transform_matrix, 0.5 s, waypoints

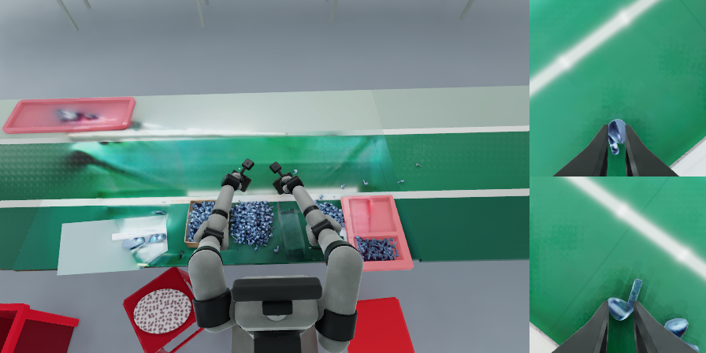R 611 -48 18, 45 31 -84, 59 -81 1, 18. L 619 109 36, 40 -33 -85, -63 -77 1, 11. Camera -118 13 1260, 53 0 -85, -3 -100 -2
right matrix: 0.674 0.586 0.449 0.611 0.496 -0.810 0.313 -0.048 0.547 0.012 -0.837 0.018; gripper: 0.018
left matrix: 0.664 -0.632 0.400 0.619 -0.536 -0.775 -0.335 0.109 0.522 0.008 -0.853 0.036; gripper: 0.011

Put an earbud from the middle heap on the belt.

right matrix: 0.668 0.594 0.448 0.613 0.494 -0.805 0.330 -0.044 0.557 0.001 -0.831 0.016; gripper: 0.016
left matrix: 0.660 -0.630 0.409 0.622 -0.540 -0.776 -0.325 0.111 0.523 -0.007 -0.853 0.026; gripper: 0.008
